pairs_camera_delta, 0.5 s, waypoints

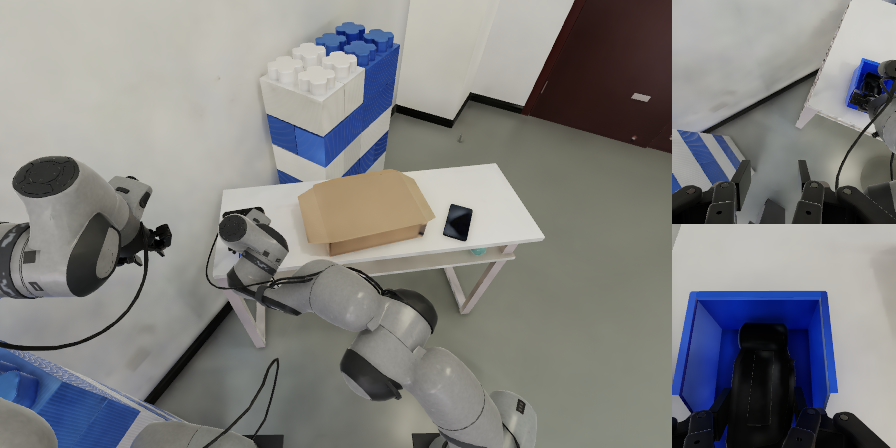R -278 77 1121, -9 19 98, 98 -16 12, 54. L -411 70 722, -16 37 92, 86 -40 31, 43. Camera 1706, -1 -63 -78

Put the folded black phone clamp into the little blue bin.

R: position x=+1 y=+3 z=-2 rotation rx=-0.5 ry=+0.1 rz=-0.1 grip=+10 | L: position x=+0 y=+0 z=+0 rotation rx=-0.1 ry=+0.1 rz=+0.0 grip=+1
